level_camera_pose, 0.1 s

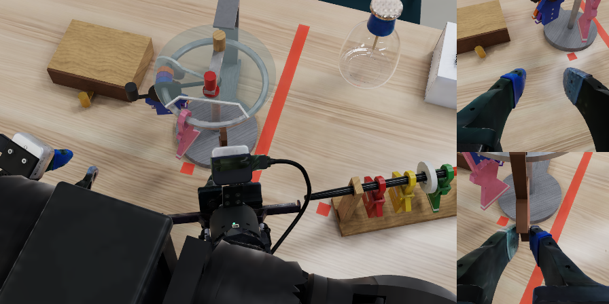R -4 687 316, -10 52 85, 99 1 11, 8. L -191 662 320, 51 42 75, 83 1 -56, 36. Camera 800, 0 89 45, 100 0 0
R499672329490552585599501511008 L452666330551542575583501444036

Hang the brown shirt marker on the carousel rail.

R498674332490552585599501511000 L452666330551542575583501444038
